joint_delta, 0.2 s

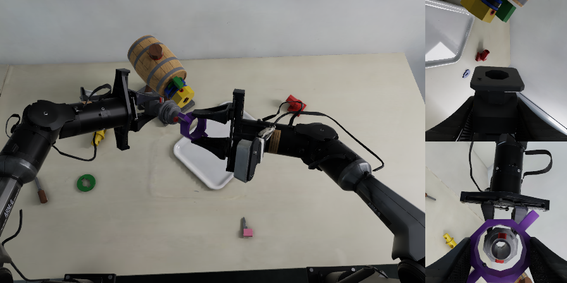R joints 24 88 -56 -76 -55 7, 286 16 339, 23 97 -8, 58 -7 81, 52. L joints -5 85 -66 -60 48 -37, 366 120 295, 50 -68 -54, 64 -13 76, 34. Camera 2 -4 857, 44 -1 -90, -3 -100 0

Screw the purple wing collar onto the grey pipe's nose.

R503502504506507493487 L500500500500500499487
